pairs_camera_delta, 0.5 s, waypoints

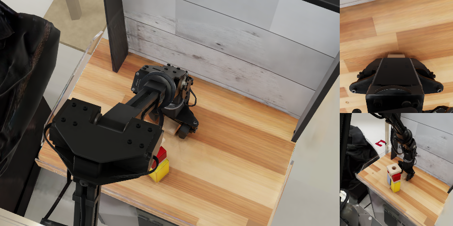R 1 15 952, 0 39 92, 83 51 -21, 50. Camera 908, 0 -37 -93

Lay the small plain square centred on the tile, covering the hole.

position x=+0 y=-6 z=-4 rotation rx=+1.0 ry=+0.3 rz=+0.6 grip=-50
